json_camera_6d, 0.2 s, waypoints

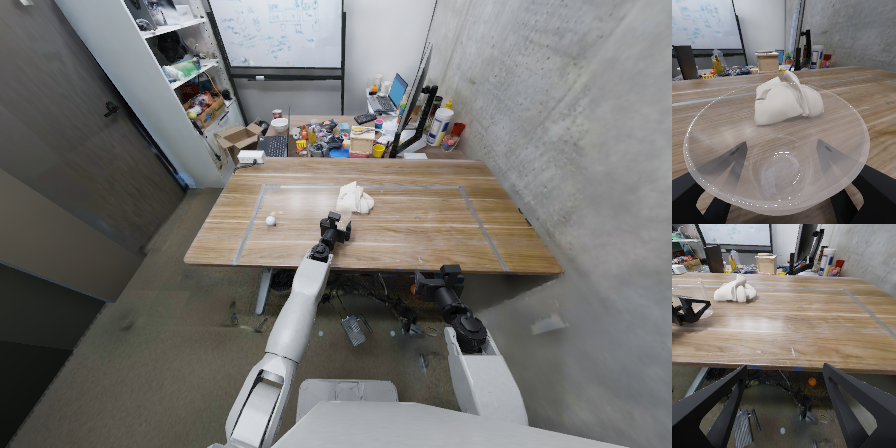R 310 158 659, 0 -50 87, 100 -2 -1, 89. L 19 -12 867, 36 -59 72, 93 29 -23, 82. Camera 715, 0 -63 -78
{"right": {"position": [0.310, 0.158, 0.659], "rotation": [-0.026, -0.868, -0.495, 1.000, -0.023, -0.013], "gripper": 0.089}, "left": {"position": [0.019, -0.012, 0.867], "rotation": [0.069, -0.751, -0.656, 0.930, 0.287, -0.230], "gripper": 0.082}}

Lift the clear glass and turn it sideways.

{"right": {"position": [0.307, 0.158, 0.659], "rotation": [-0.021, -0.868, -0.495, 1.000, -0.020, -0.007], "gripper": 0.089}, "left": {"position": [0.014, -0.012, 0.868], "rotation": [0.068, -0.752, -0.656, 0.933, 0.281, -0.225], "gripper": 0.041}}
